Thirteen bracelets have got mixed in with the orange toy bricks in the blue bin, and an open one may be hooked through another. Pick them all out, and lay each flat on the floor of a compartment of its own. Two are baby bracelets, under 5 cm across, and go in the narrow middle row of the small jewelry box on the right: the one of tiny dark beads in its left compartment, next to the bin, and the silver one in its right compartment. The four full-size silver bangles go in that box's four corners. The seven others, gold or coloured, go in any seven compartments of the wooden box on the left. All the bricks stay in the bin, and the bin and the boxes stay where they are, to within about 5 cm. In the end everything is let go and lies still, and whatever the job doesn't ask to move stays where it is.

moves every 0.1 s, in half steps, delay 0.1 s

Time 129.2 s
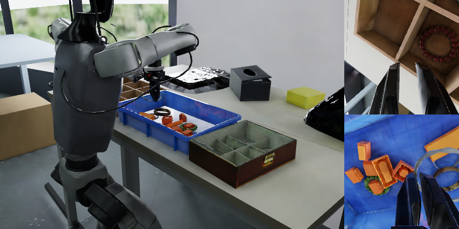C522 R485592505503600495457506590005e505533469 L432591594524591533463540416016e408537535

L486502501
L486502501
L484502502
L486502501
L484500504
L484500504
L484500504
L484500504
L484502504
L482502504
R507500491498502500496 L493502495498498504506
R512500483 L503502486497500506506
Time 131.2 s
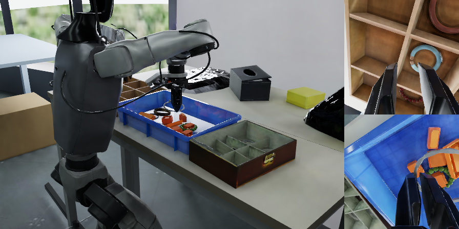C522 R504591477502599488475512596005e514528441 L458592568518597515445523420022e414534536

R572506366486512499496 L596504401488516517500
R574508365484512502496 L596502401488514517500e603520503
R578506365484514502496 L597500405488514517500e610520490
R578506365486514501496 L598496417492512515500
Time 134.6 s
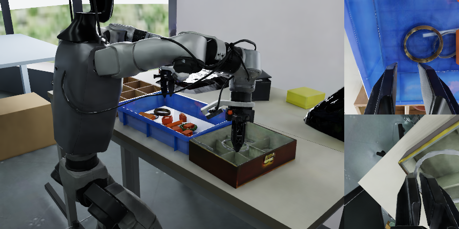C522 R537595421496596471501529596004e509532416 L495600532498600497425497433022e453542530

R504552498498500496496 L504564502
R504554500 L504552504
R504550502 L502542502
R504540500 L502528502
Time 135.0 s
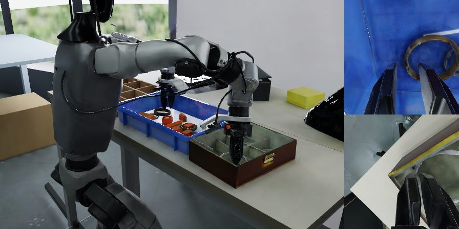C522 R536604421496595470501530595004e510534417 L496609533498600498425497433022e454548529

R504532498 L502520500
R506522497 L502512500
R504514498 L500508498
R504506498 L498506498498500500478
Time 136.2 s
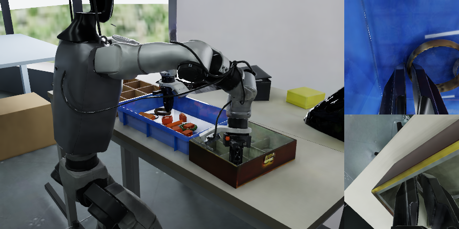C522 R537610421497595470501530595010e512537419 L496611533500600498426499433005e455550528

L496506496
L496506496
L498506496
L498506496
L498500496
L497496494
R500494502 L497480494
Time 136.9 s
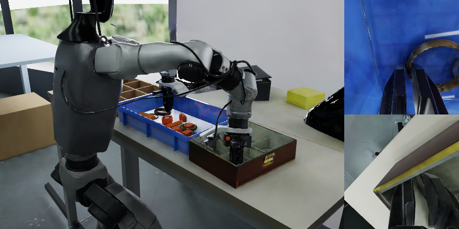C522 R537610420497595469501531595012e512537419 L496611533500600498426499433005e454549528

R500490502 L498466496
R498470502 L500442496
R496454502 L499430494
R496434504 L499428492
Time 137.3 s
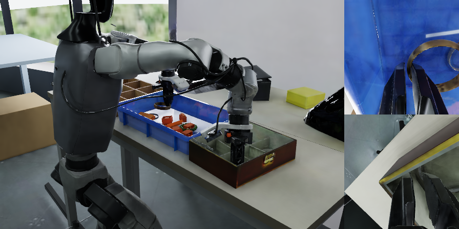C522 R538606420498595468501532595012e511536419 L496604534500600499426500433005e454546529

R494424505 L497434492
R494434505 L497450492
R492450505 L495466494
R494474505 L495484494
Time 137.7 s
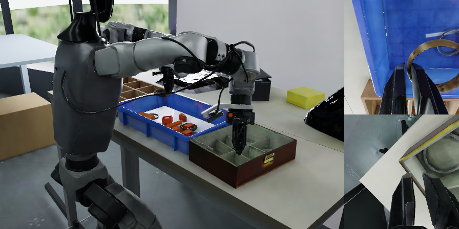C522 R538594420498595468501532595012e509532416 L497593534500600499425500434005e453539530

R496490504 L498494496
R498498504 L500498496
R500498504
R500498504
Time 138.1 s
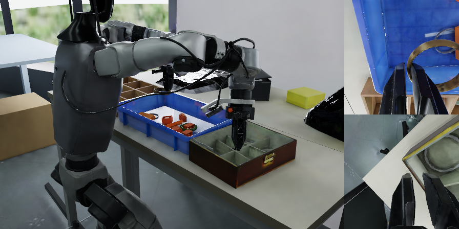C522 R537592420497595468501532595012e508531415 L496592533500600499425499434005e453538530

R501500506
R499500506
R499500506
R499500506
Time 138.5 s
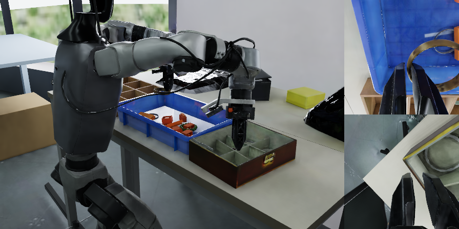C522 R537592420497595468501532595012e508531415 L496591533500600498425498434005e453538530

R501500506
R501500506
hold
hold
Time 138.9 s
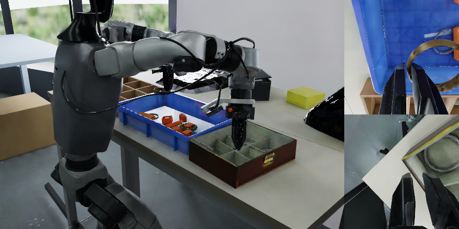C522 R537592420497595468500532595012e508531415 L496591533500600498425498434005e453538530

hold
hold
hold
hold
R495500511502502500510 L495500509502498500496
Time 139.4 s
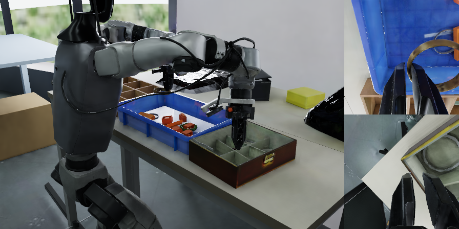C522 R537592421497595469501531595012e508531415 L496591533500600498425498434005e452538530

R488500521502504500510 L490500519502496498496
R477500547504506502506 L478500541506492495496
R469500564506508501500 L472500555507488493496
R453500591508512503500 L458504575511484491496
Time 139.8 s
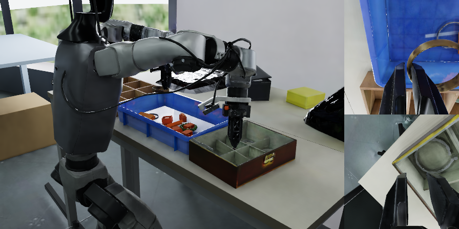C522 R535592426496596471503529595021e508531415 L494591538501600500428501430005e449537532

R444500613508514503500 L451504590515482488496
R433500630511516505500 L441502611519478486496
R430500638513518505500 L441498623522476484496
R428498638513522505500 L435496632525474485496
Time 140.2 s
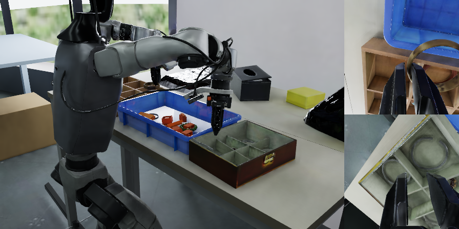C522 R525593446492597476510524596021e510530420 L484591555507599509440511421005e439538537

R428498640512522503500 L436496633525474485496
R430496640514524503500 L439496627525476487496
R432496640514522503500 L442496619523478490496
R435494642514524501500 L452496598519482492496
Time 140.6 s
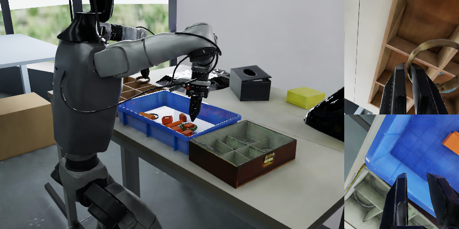C522 R512594471487598484520519596021e514530436 L472591577513596523455527415005e431539539

R437494643516524500500 L455498585517482494496
R441492643518524498500e479524609 L466500560512488497496
R443490645518524498500e465530606 L474502543510492499496
R446488640518524500500 L482502524506496499496
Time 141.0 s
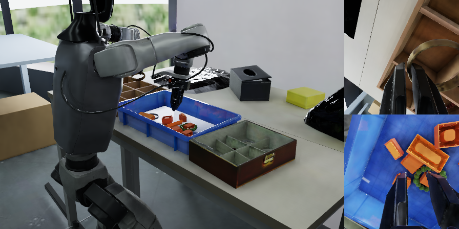C522 R498595496484598492530513595021e512532457 L467590590515593533465536413005e431541539

R452486636518524498500 L487504513
R464488612514520499500 L492504505
R474488595512516499500 L490506505
R489486568510512497500 L492506503
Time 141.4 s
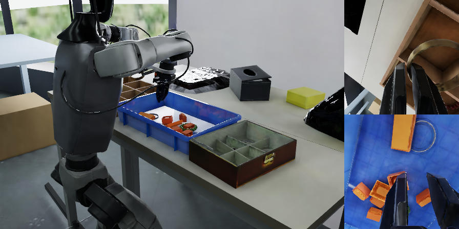C522 R487596517483599500540507592021e502538473 L466590592515593534466538414005e431541539

R495486549510508497500 L492506503
R505486528508504495500 L492506503
R506486515506500495500 L492506503
R507488507504498496500 L492506503
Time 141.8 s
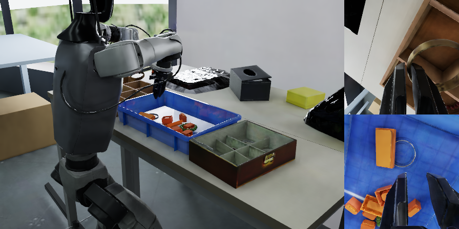C522 R485595525482598504545504589021e496540478 L465590592515593534466538414005e431541539

R505490506504498496500 L494502503
R505490506504498496500 L496500502
R505490506503498494500
R507490505501498494500
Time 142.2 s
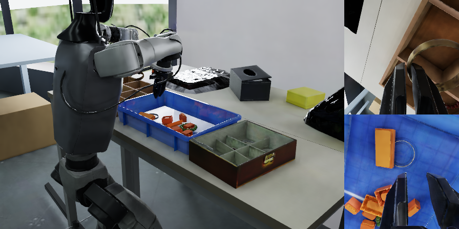C522 R485595525482598504545504589021e496539478 L465590592515593535466538414005e431542539

R507490505502498496500
R507490505504498496500
R506490503503498494500
R506490503503498494500
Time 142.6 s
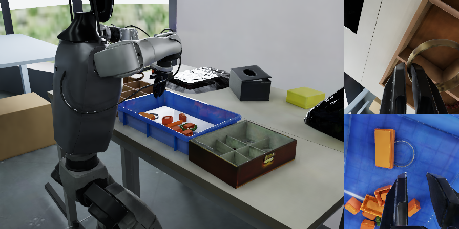C522 R485595525482598504545504589021e496539478 L465590592514593535466538414005e431542539

R507490505
R507490505
R507490505
R507490505
R507490505
R507490505
R507490505
R507490505
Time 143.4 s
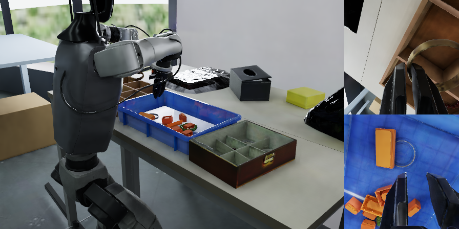C522 R485595525483598504545504589021e496539478 L465590592514593535466538414005e431542539

R506492503
R504494504
R502496502
hold
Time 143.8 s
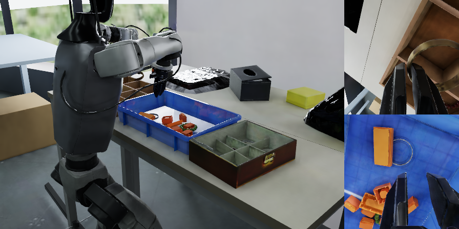C522 R486594525485599505544502590021e496539478 L465590592514593535466538414005e431542539

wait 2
R498510502 L500504500
R496522502 L500510500
R492546501500498500500 L502520502
R490566501 L506528499
R490572501 L508538499
R494568505 L508546499
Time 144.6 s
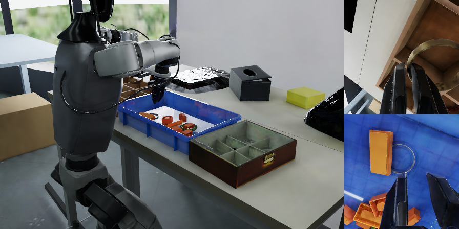C522 R484602526484599505543502590021e494544479 L464594593513593535466538414005e432544539

R496554504 L508548499
R498544504 L506546499
R502530502 L506536501
R500522500 L506530501
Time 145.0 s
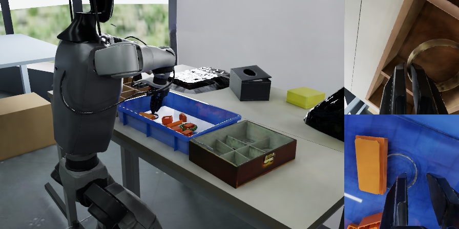C522 R482611526484599506544502590021e491550480 L465603592513593535465537414005e434549538

R502514498 L502518502
R500510496 L502512500
R500506496498498498479 L504504500
R498506496498498498479
